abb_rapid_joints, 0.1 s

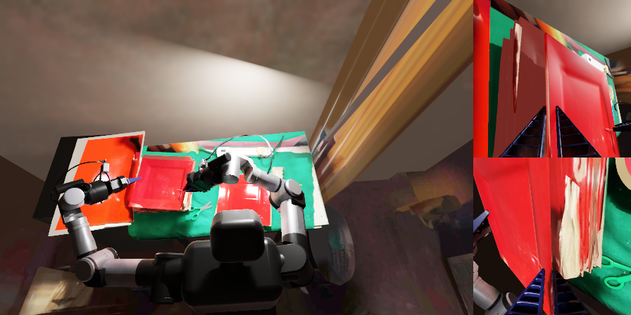R joints -84 -25 38 -93 -86 71 -2, 348 195 128, 5 75 -65, -18 -64 -75, 12. L joints -12 78 25 -73 121 85 91, 420 416 125, 57 -63 -52, -8 -68 73, 14. Camera -83 -23 1159, 49 -2 -87, -6 -100 -1
T_ROB_R: MoveAbsJ [-84.4,-25.1,38.3,-92.5,-86.4,71.2,-2.0], vmax, fine, tool0;
T_ROB_R: g_MoveTo 12.4;
T_ROB_L: MoveAbsJ [-11.9,77.9,24.9,-72.7,120.9,85.0,91.3], vmax, fine, tool0;
T_ROB_L: g_MoveTo 14.2;

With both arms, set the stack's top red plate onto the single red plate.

T_ROB_R: MoveAbsJ [-84.5,-25.7,37.8,-94.5,-86.2,71.2,-0.8], vmax, fine, tool0;
T_ROB_R: g_MoveTo 0.0;
T_ROB_L: MoveAbsJ [-9.6,78.0,27.4,-74.7,121.3,84.9,90.8], vmax, fine, tool0;
T_ROB_L: g_MoveTo 0.0;
